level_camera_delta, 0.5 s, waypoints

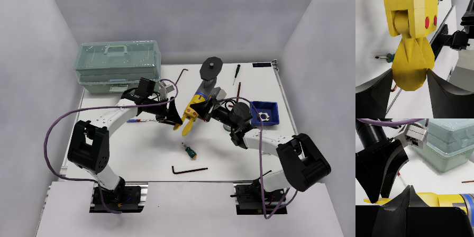R 45 720 477, -87 -11 47, 47 2 88, 0. L -20 787 438, 84 54 3, 51 -78 -35, 51. Camera 946, -2 87 50, 100 2 0

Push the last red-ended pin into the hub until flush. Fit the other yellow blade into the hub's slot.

R519487490500500500541 L503503492502492498459
